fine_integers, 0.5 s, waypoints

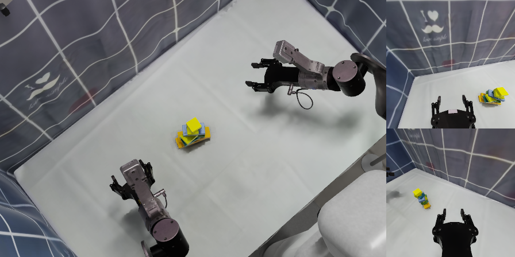R 461 -183 160, 72 46 -53, 53 -85 -3, 47. L 467 234 170, 81 -11 -57, -15 -99 -3, 71. Camera 178 263 1477, 20 -17 -97, -65 -76 0
46060,-18281,16020,-24252,-6708,-13395,4704,46731,23381,16988,27373,-2346,14313,7060

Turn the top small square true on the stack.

45901,-9409,14307,-19228,-12160,-11554,4635,46731,23381,16988,27373,-2346,14313,7060
